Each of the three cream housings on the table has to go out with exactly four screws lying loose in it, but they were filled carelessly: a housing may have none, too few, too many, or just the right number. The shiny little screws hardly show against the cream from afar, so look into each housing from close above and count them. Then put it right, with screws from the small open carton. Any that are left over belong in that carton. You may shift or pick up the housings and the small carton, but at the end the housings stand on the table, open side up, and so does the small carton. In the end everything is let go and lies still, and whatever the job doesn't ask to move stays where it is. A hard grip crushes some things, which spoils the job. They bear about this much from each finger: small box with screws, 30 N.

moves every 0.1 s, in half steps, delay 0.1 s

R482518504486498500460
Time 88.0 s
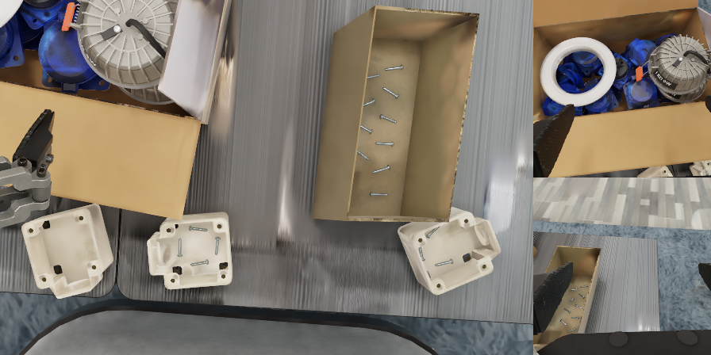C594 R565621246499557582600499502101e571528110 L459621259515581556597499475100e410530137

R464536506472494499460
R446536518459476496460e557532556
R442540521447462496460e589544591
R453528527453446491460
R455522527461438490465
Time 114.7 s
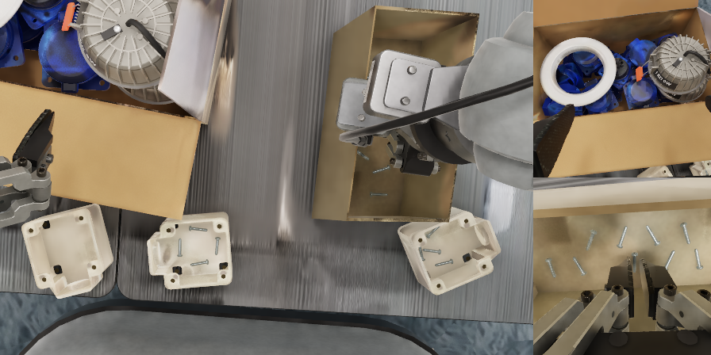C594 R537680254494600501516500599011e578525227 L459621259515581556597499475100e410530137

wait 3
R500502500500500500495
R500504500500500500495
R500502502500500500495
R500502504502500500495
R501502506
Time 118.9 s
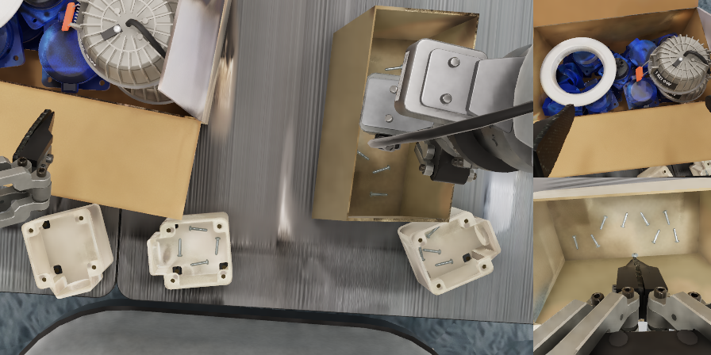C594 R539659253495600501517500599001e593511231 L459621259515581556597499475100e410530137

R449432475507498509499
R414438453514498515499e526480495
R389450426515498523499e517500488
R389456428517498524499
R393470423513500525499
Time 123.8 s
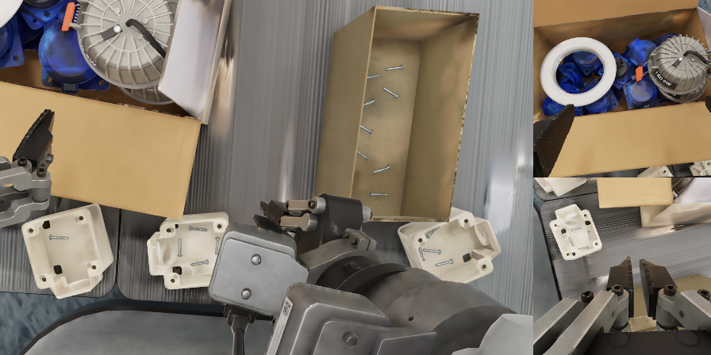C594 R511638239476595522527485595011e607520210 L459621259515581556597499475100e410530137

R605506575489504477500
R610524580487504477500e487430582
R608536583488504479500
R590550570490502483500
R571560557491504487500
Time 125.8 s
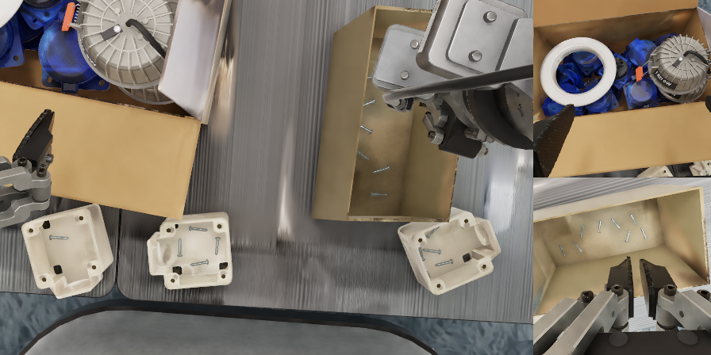C594 R539654261495600507529494596011e596509230 L459621259515581556597499475100e410530137

R502570498e449536508
R502578500e440542505
R507578505
R508572501
R508564501
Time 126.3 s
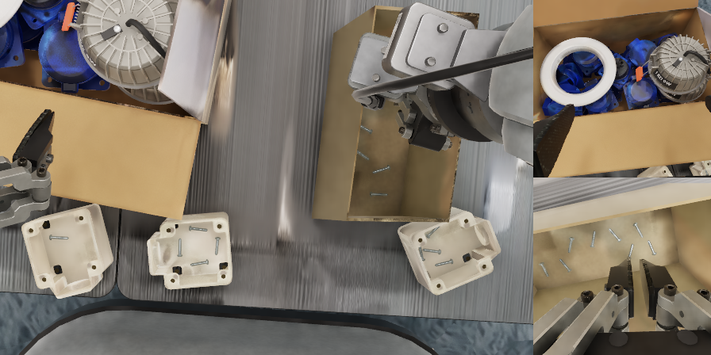C594 R538672261494600507529495596011e585518230 L459621259515581556597499475100e410530137

R506546501
R506530499
R506514497
R502506496
R500504496
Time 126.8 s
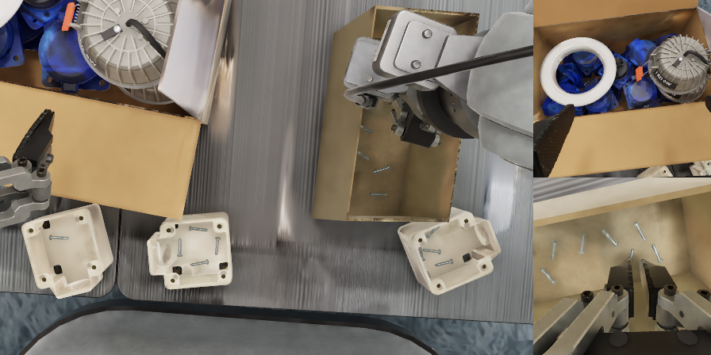C594 R539678262495600507529494595011e579524228 L459621259515581556597499475100e410530137

R500504496
R497502494
R497502494
R498502496
hold
hold
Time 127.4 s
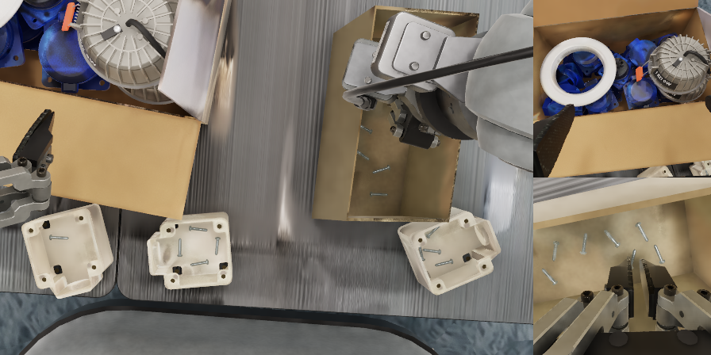C594 R538678261495600507529495596011e579524228 L459621259515581556597499475100e410530137

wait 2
R502502500
R500506500
R498508500
R498506500
R500504500
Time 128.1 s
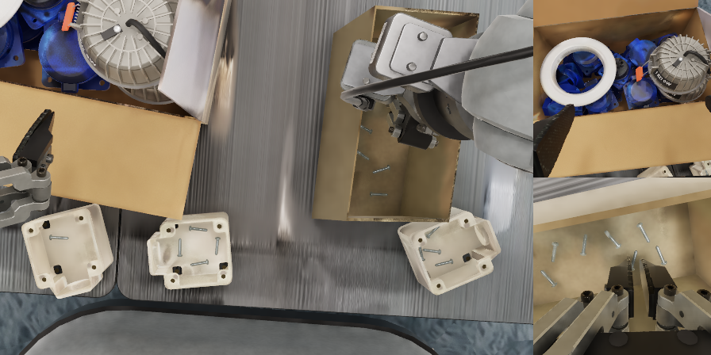C594 R538679261495600507529495596011e578525227 L459621259515581556597499475100e410530137

R500504502
hold
R500504500
hold
R500504498
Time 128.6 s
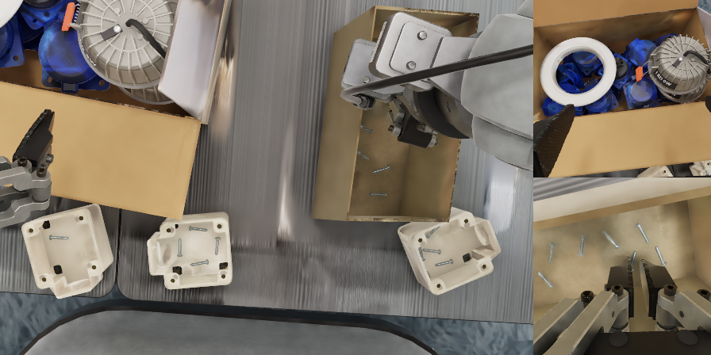C594 R538680262495600507529495596011e577525227 L459621259515581556597499475100e410530137

R500500500
hold
R500498500
R500496500
hold
R500500502500500500495
R503502506500500500495
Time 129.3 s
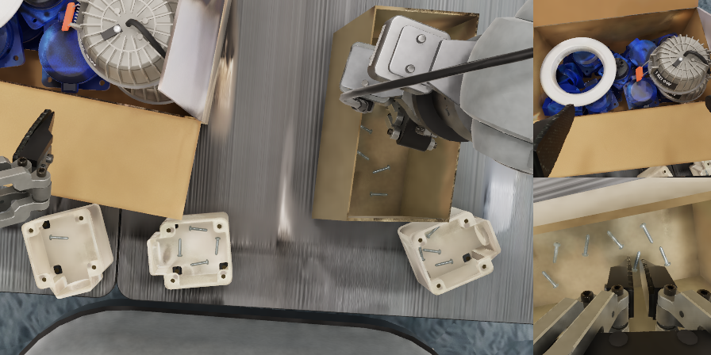C594 R538680261495600506529495596009e577525227 L459621259515581556597499475100e410530137

R502500504500500500495
R500500502500500500495
hold
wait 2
R500480498
R502458498500500500508
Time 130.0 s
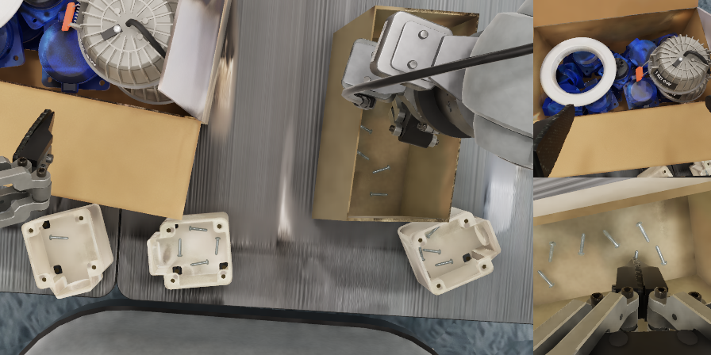C594 R539679261496600506529495596002e580523228 L459621259515581556597499475100e410530137

R502426498
R496406498
R490398497
R487400495
R465414478507498507500
